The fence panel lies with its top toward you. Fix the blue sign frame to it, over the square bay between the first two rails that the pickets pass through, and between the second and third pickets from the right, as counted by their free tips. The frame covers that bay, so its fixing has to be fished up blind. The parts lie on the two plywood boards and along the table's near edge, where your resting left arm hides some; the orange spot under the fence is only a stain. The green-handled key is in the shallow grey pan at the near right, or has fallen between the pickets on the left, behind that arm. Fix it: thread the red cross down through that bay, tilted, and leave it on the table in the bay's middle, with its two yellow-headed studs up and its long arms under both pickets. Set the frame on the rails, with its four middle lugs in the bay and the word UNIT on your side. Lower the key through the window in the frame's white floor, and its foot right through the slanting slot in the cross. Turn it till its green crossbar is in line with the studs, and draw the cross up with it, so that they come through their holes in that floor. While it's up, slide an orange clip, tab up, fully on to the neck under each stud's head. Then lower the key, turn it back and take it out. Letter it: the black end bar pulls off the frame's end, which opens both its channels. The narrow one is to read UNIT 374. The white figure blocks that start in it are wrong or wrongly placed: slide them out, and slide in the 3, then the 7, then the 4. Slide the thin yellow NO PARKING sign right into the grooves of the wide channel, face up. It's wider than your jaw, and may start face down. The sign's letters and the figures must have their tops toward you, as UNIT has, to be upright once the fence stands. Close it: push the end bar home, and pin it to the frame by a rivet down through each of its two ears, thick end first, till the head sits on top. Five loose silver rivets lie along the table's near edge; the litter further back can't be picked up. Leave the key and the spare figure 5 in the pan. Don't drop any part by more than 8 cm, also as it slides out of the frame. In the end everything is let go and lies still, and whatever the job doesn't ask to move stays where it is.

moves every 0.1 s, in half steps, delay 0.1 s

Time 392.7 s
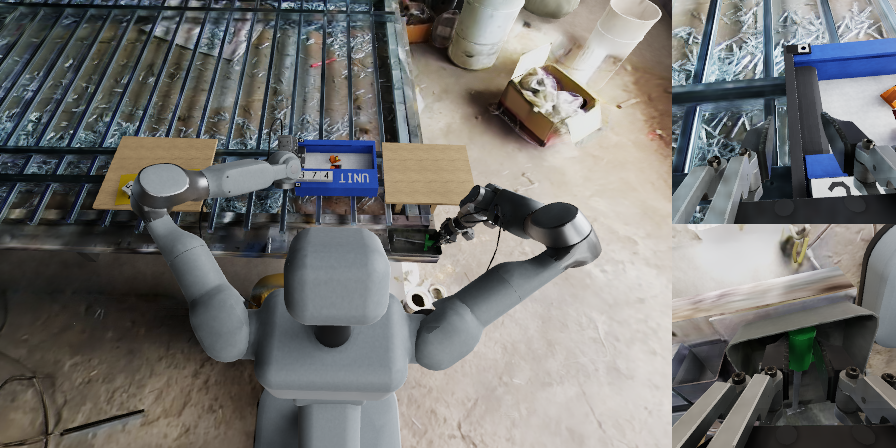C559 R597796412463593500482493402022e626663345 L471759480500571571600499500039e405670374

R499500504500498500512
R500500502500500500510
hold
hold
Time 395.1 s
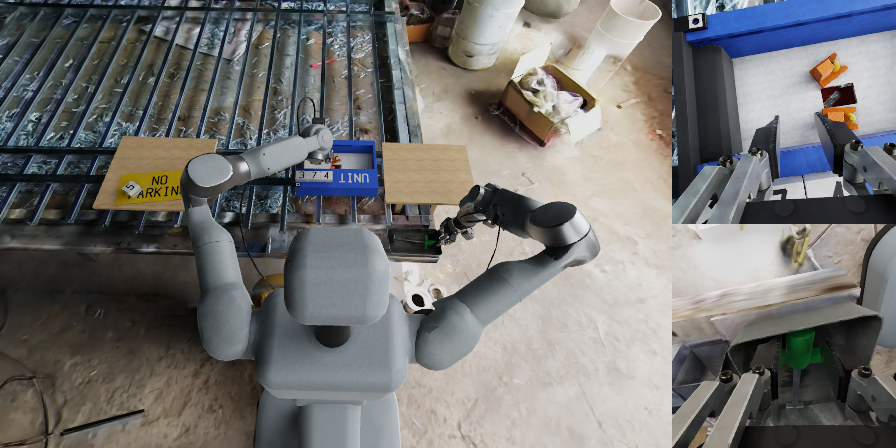C559 R597796413463593500482493402033e626663346 L497766480503590544600500491027e428676386

L546510507486502500500
L520512509492500501500
L509518507e509538507
L500522502e495542505
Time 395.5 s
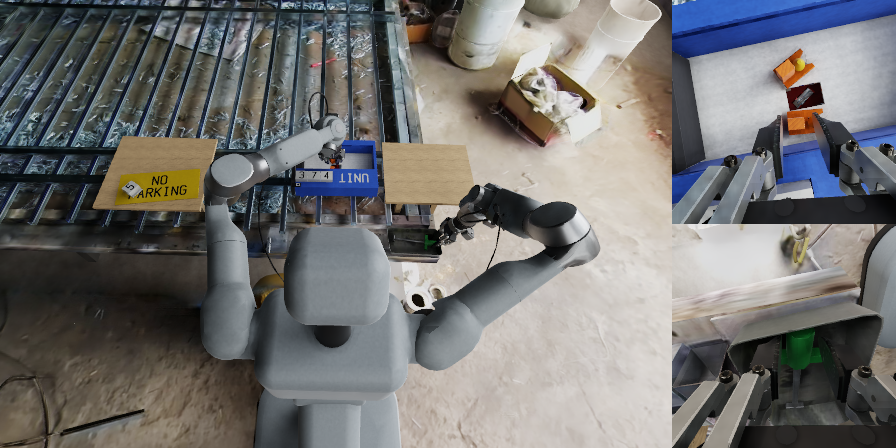C559 R597796413463593500482493402033e626663346 L505769481503593536599501489025e439681390

L503524495
L498514500
L498512500
L498514502
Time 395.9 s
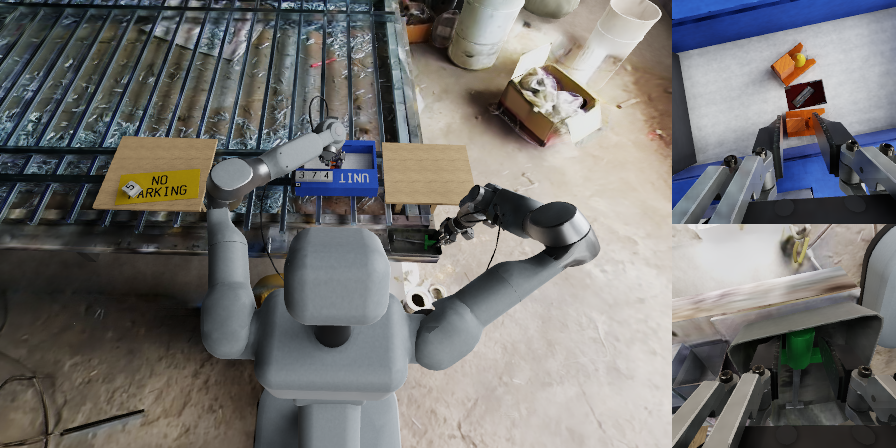C559 R597796413463593500482493402033e626663346 L506772481504593535599500489025e438686390

L498516500
L498510500500498500475e496518501
L498504500500500500475e496514501
L500502500500500498486
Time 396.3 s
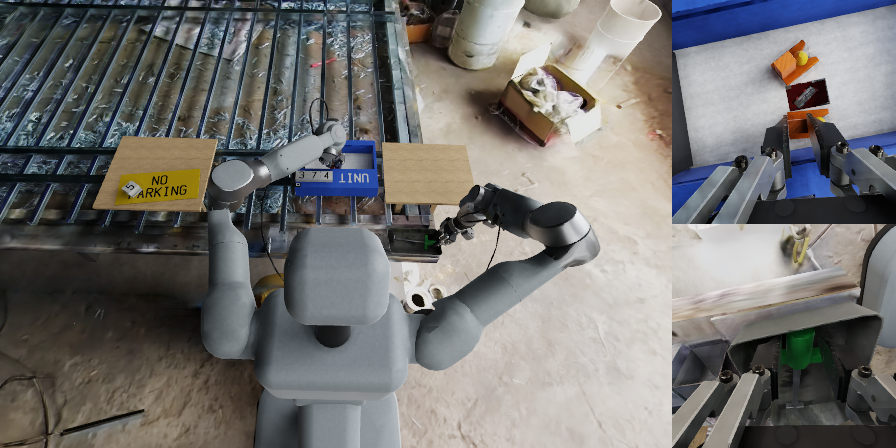C559 R597796413463593500482493402033e626663346 L506774481504593536599500489015e438688390

L498502500500500498486
L498502500500500500486
L502502500
L504502499
